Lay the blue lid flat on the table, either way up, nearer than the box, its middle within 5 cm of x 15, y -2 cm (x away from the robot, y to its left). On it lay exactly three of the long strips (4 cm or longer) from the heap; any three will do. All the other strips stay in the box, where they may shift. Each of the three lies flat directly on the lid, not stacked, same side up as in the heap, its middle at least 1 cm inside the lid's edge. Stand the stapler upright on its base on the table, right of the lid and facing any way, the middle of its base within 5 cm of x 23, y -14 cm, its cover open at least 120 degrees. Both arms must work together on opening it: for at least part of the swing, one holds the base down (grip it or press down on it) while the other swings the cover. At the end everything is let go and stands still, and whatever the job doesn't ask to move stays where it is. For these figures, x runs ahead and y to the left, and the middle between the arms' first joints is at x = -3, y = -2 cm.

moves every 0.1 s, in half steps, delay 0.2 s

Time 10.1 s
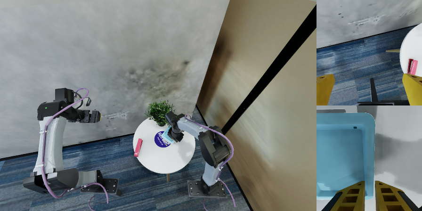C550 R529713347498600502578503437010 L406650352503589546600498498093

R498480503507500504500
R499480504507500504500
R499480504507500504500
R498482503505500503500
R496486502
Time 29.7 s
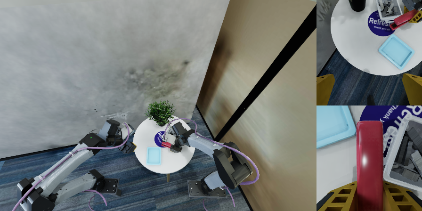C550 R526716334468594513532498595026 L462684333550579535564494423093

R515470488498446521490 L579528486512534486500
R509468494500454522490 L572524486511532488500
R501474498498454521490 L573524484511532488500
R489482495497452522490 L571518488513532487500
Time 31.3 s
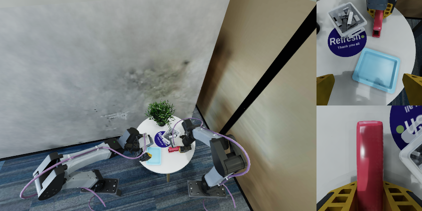C550 R536721333464593494483500599026 L488698327567572520531498405093

R488506497495498511490 L512504489501510496500
R489504495495500511490 L511502491501510496500
R490504493496500509490 L511502491502508497500
R492504494496500509490 L511502491502508497500
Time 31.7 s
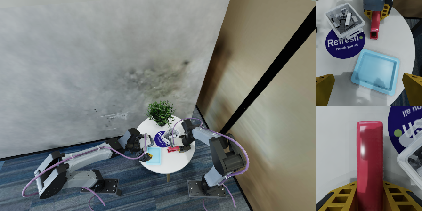C550 R535721334462592494482499598026 L489699326567571519529498404093

R492504494496500507490 L508504491501506498500
R494502494496500507490 L504504493
R496500495 L502502497
R499500494
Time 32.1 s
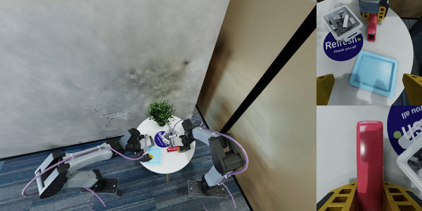C550 R534721334460591494483499598026 L490699326569571518527498404093

R499500494
R499500494
R499498497
hold
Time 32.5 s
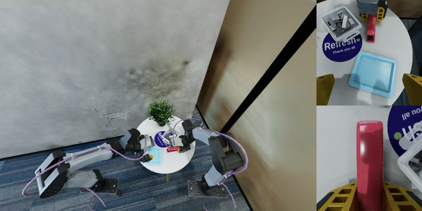C550 R534722333458591493483500599026 L490699325569570517526498403093

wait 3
R499498497498498499516 L500500500500500500495
R499498497498498499516 L499500502500500500495
R499498497498500499512 L500500500500500500495
L500500500500500500495
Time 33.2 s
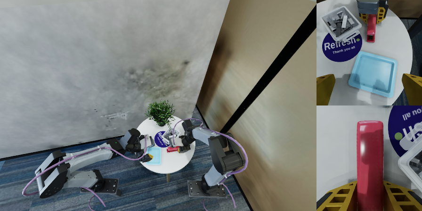C550 R534722333458591493482500598034 L490699325569570517526498403090

R499496502 L500500500500500500495
R499496502 L500500500500500500495
R499496504 L500500500500500500495
R499496504 L500500500500500500495
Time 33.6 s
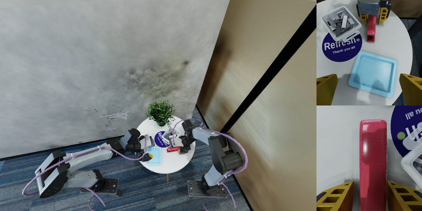C550 R534722333459591492482501598040 L490699325569570517526498403083

R499496504 L500500500500500500495
R499496504 L500500500500500500495
R499496504 L500500500500500500495
R499496504 L500500500500500500495
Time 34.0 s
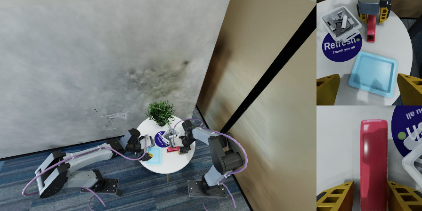C550 R534722332459591491482501598040 L490699325569570517526498403076

R499496504 L500500500500500500495
R499496504 L500500500500500500495
R499496504 L500500500500500500495
R499496504 L500500500500500500495
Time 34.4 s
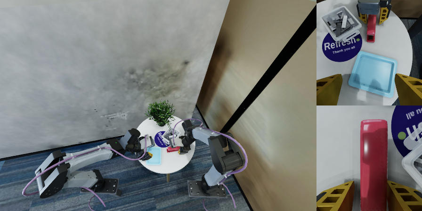C550 R534722332459591491482501598040 L490699325569570517526498403069

R499496504 L500500500500500500495
R499498504 L500500500500500500495
L500500500500500500495
L500500500500500500495
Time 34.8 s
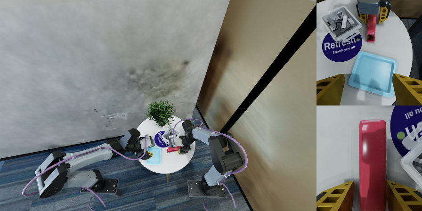C550 R534722333459591492483501598040 L490699325569570517526498403062

L500500500500500500495
L500500500500500500495
L500500500500500500495
L500500500500500500495
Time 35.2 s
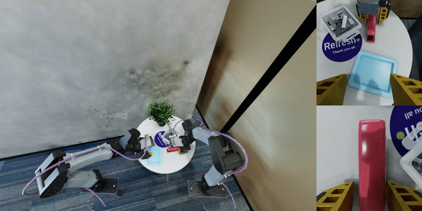C550 R534722333459591492483501598040 L490699325569570517526498403056

L500500500500500500495
L500500500500500500495
L500500500500500500495
L500500500500500500495
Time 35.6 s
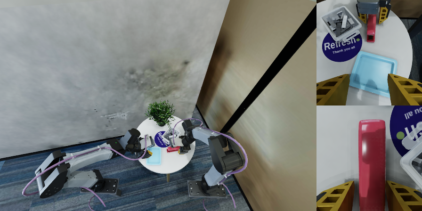C550 R534722333459591492483501598040 L490699325569570517526498403048

L500500500500500500495
L500500500500500500495
L500500500500500500495
hold
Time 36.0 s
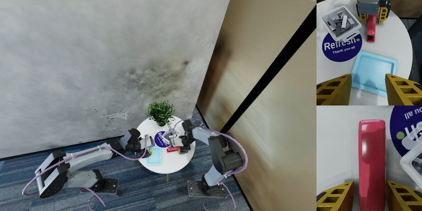C550 R534722333459591492483501598040 L490699325569570517526498403042

hold
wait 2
R493494500500500514500 L511506502
R486488500496500527500 L523514506500502500500
R478484497495498540500 L548524511501506498500
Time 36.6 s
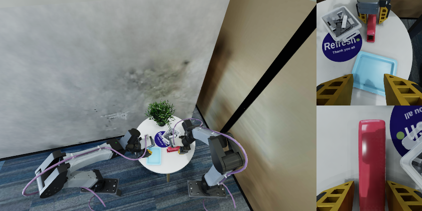C550 R534722333459591492483501598040 L490699325569570517526498403039

R473482496493498546500 L567526519503506495500
R471486493494496542500 L566510523506504492500
R472490488493494539500 L572490529509502487500
R475496488491494535500 L573476535513502485500
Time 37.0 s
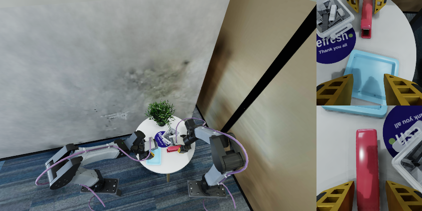C550 R533719334447584492485500599040 L494708324566574511522496403039

R478502485489496534500 L571478534512500486500
R480504487490496529500 L559484530508500488500
R483502486492496526500 L549484528507498490500
R486504485493496522500 L540480527507496490500
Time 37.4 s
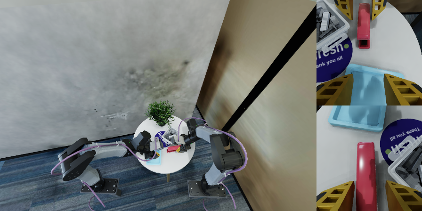C550 R530717334436576490484499599040 L503711326568572510518497402039

R487506487492498523500 L538478523507496490500
R487506487490498525500 L536480522506498492500
R486506485490498525500 L535482524506496492500
R484504484489498527500 L535484524504496493500
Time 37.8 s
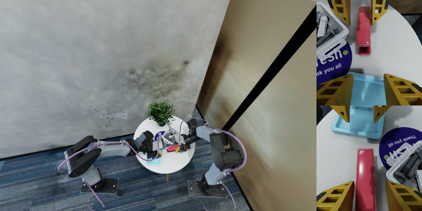C550 R529716334430571489483498599040 L506712327569572510517498401039

R484504484489498527500 L534484521504496493500
R487506484490498525500 L531480521504496493500
R491508484492498519500 L527478521504496493500
R493508486493498514500 L521478519504496493500
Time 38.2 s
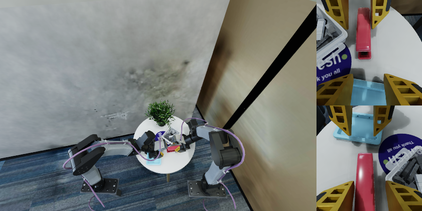C550 R528715334425565488483499599040 L509714327569571509516498401039

R494510484492498512500 L519478518504496493500
R496510485492500512500 L519478518504496493500
R496512485492500509500 L518480517503496495500
R497510486493500507500 L516482516503496495500
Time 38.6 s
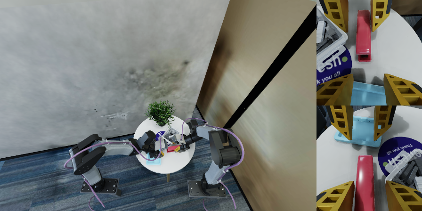C550 R527715334423562488483498598040 L510713328570571510516498401039

R498506489495498504500 L509488511
R499502494 L503498507
L498502503
L498502503
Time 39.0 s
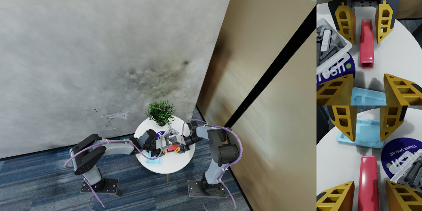C550 R527716333421559486482500598040 L512711329572569511516499401039

hold
hold
hold
hold
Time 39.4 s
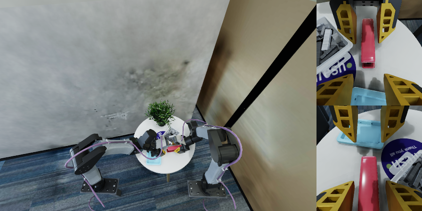C550 R527716333420559486482500598040 L512711330571569512517499401039

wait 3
R499500497498502499495 L506510502
R498500499499504502495 L514522505
R498500499499504502495 L523532506500502500500
R498498503502504501495 L528530505
R497496508503504502495 L528520505
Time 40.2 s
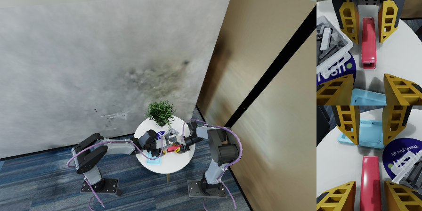C550 R527716332420559485482501598036 L512713330571569512517499402039

R497494508504502501495 L525510505
R497494508504502501495 L518504505
R497494505504500501495 L515506506
R498494503503500502495 L515510503
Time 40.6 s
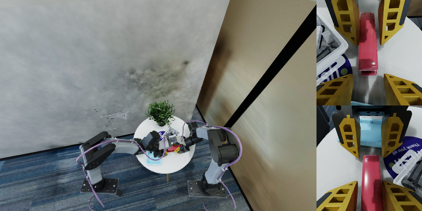C550 R527717332420559485484502599029 L516718331571570511516499401039

R499494502503500502495 L515514503
R497494501503500502495 L513514502
R497494501502500501495 L512512501
R499494502502500501509 L509506501
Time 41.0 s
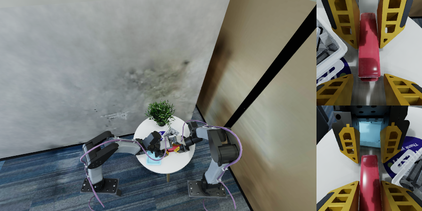C550 R527717332420559486484501599026 L518719331571569511517499401039

R499496502 L507502500
R499496502 L504500501
R499496502 L504500501
R499496502
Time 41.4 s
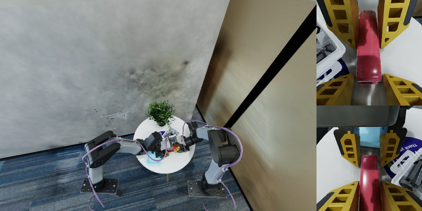C550 R527716332420559487484501599026 L518720331571569511517499401039

hold
hold
hold
hold
hold
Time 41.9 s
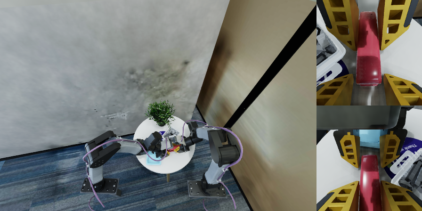C550 R527716332420559487484501599026 L519720331572569512517499401039

hold
L500500500501500498476
L500502500500500500476
L500502500500500500488
L498502499500500500489
L498502499500500500489
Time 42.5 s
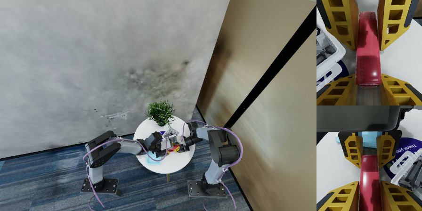C550 R527716332420559487484500599026 L519720331572569512517499401026

L500502500500500500489
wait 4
R506488502499500497500
R513476502502500494500 L498504499
R531458504502500489500 L498504499
R549446506501500484500 L495508497
R568450507502500479500 L487516494497500508490
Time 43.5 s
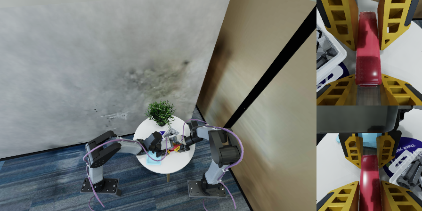C550 R528714333421561488484500599026 L521719332574566513517501401026

R585464507502500475500 L476528489493500514490
R599492507503500471500 L468542483489500519490
R608516512505500465500 L460550480487500523490
R597530517507500464500 L456554482484498523490
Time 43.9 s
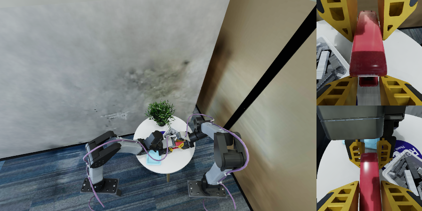C550 R534704334422561487484501599027 L525714333579560515515505401026

R590550517507498461500 L458548484485500522490
R575560514505496465500 L468530486491502513490
R564560512502498468500 L478516490494502508490
R553556511501498474500 L490504493
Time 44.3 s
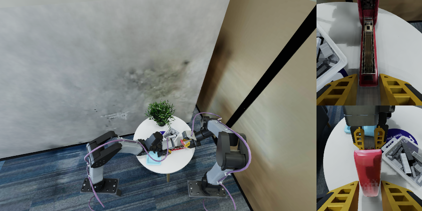C550 R545705335429570490485499599026 L520720332572568513517500402026

R548558511500496476500 L492502494
R547562510501496474500 L493502496
R547566510501494474500 L493502496
R544570510502494472500 L493502496
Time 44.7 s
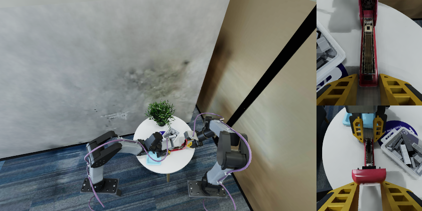C550 R547706336429570491487499599026 L520720332572568513517500402026

R545574511502494472500 L494500494
R547578510503494471500 L496500495
R545578509501494470500 L499500494
R542576506500494471500 L501500496
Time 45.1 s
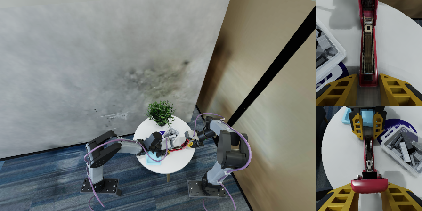C550 R548706336430570492487499599026 L520720332572568513517500402026

R540574505500494471500 L501500496
R540574505500494471500
R537572506500492471500
R535572505501492474500
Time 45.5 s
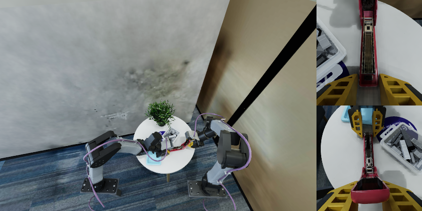C550 R549707336430571492488499599026 L519720332572568512517500402026

R535570505501492474500
R535570505501494474500
R534570504500494476500
R533568505500494476500
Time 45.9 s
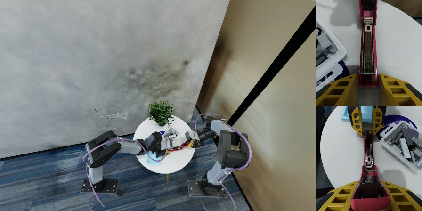C550 R550707336431572492488499599026 L519720332572568512517500402026

R531568504500492476500
R531568504500492476500
R529566503498494477500
R529566503498494477500
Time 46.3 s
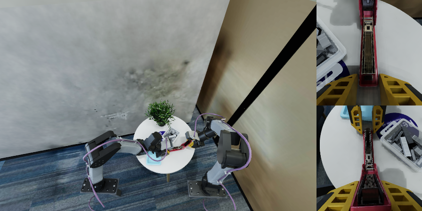C550 R550707337432573492488499599026 L519720332572569512517500402026

R529566503498494477500
R529566503500494478500
R528564502499494480500
R527564504499494480500
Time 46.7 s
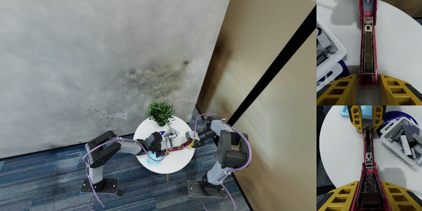C550 R551708337433574492487499599026 L519720332572569512517500401026

R525564502499494480500
R525562502499494480500
R525562502499494480500
R525562502498494482500
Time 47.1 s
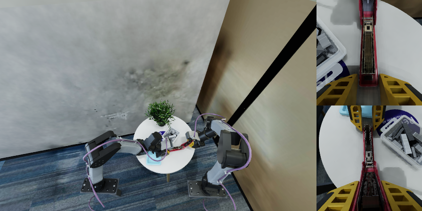C550 R551708337433574492488499599026 L519720332572569512517500401026

R523560501498494482500
R522560503500494483500
R522560503500494483500
R522558503500494483500
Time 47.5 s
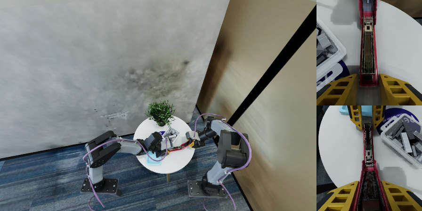C550 R552709337434575492488499599026 L519720332572569512517500401026

R521558502500494483500
R519558503500494483500
R519558503500494483500
R519554501498494484500
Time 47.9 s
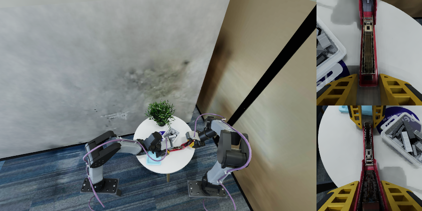C550 R552709337435575492487499599026 L519720332572569512517500401026

R514552500499494487500
R512548501499494487500
R509544501500494490500
R507540500501494491500
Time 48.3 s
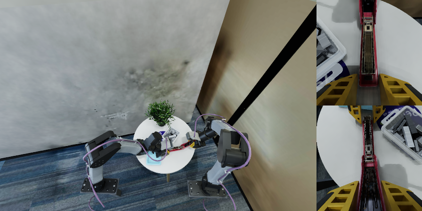C550 R553711337437577492487500599026 L519720332572569512517500401026

R504538501500494493500
R503536499502494494500
R501534498501496496500
R498528499
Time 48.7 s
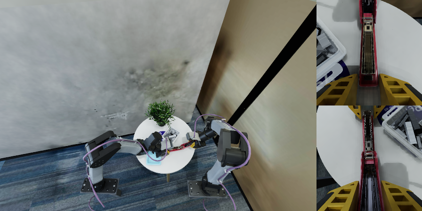C550 R554712337439579492487500599026 L519720332572569512517500401026

R496516499
R492502497
R492496497
R492494497
